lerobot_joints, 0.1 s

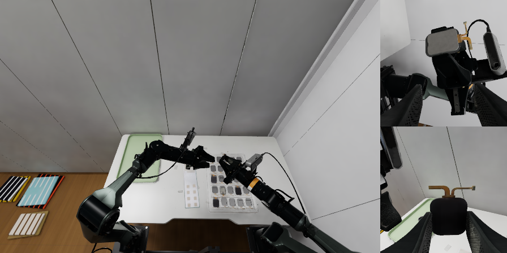R joints 37 52 -32 -23 -9 37, 250 -101 373, 74 67 -9, 63 -73 -26, 33. L joints -28 85 -71 -76 63 2, 228 -35 398, -6 -95 -29, 1 -29 96, 48. Camera -78 52 977, 65 0 -76, 1 -100 1
{"right_j1.pos": 36.8, "right_j2.pos": 52.2, "right_j3.pos": -31.7, "right_j4.pos": -23.3, "right_j5.pos": -8.9, "right_j6.pos": 37.3, "right_grip.pos": 34, "left_j1.pos": -27.7, "left_j2.pos": 85.5, "left_j3.pos": -70.9, "left_j4.pos": -75.6, "left_j5.pos": 63.3, "left_j6.pos": 2.2, "left_grip.pos": 48}

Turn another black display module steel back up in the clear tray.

{"right_j1.pos": 39.0, "right_j2.pos": 46.0, "right_j3.pos": -27.4, "right_j4.pos": -26.2, "right_j5.pos": -14.6, "right_j6.pos": 38.4, "right_grip.pos": 23, "left_j1.pos": -30.6, "left_j2.pos": 83.6, "left_j3.pos": -69.3, "left_j4.pos": -79.3, "left_j5.pos": 63.6, "left_j6.pos": -0.2, "left_grip.pos": 47}
